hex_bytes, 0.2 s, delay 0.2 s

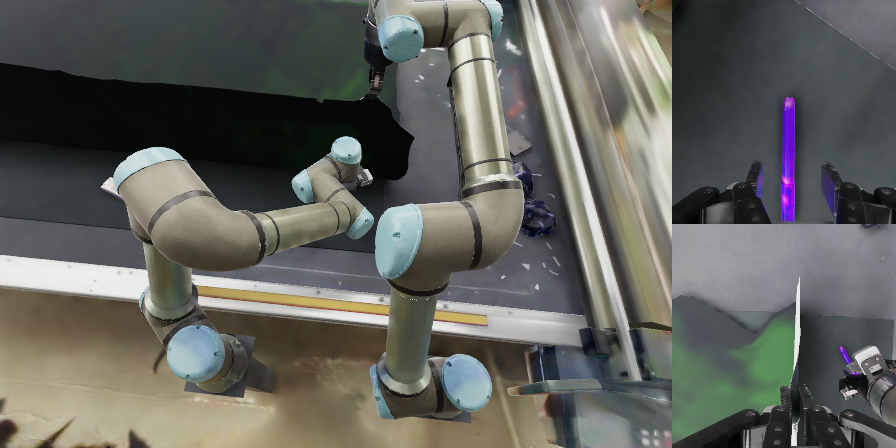R 114 665 739, 0 100 6, -8 6 -99, 9. L 43 1013 581, 1 100 0, 41 0 -91, 51. Camera 1070, 2 89 46, 100 -2 0

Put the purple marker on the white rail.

800800800800800800FFF7DF7F98818008008006CE
